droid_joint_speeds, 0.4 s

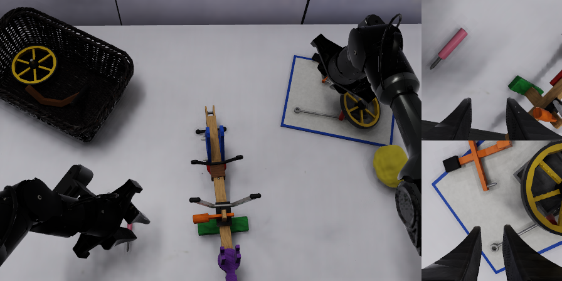R joints 13 132 -113 2 60 57, 525 -209 95, 30 4 -95, -71 -65 -26, 17. L joints -13 84 -40 -37 45 -27, 243 143 88, 7 -48 -87, 67 -63 40, 29. Camera 28 14 931, 40 0 -92, 1 -100 0

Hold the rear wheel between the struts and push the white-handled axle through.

[-0.20, -0.05, 0.13, 0.10, -0.07, 0.16, 0.84, -0.01, -0.01, 0.02, 0.27, -0.06, 0.23, 0.70]
